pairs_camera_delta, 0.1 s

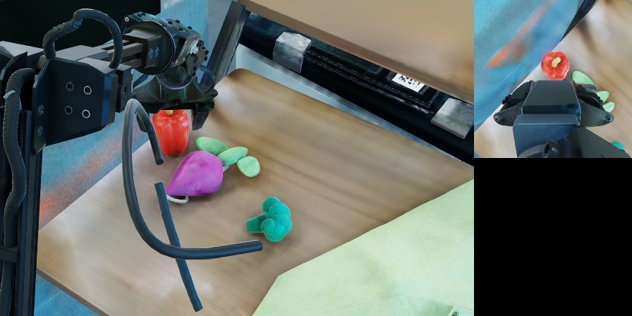R -79 -50 875, -13 43 90, 99 -4 16, 52. Camera 646, 0 -73 -68

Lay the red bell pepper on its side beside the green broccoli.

position x=-4 y=-10 z=+5 rotation rx=+3.3 ry=-2.8 rz=-4.4 grip=+1
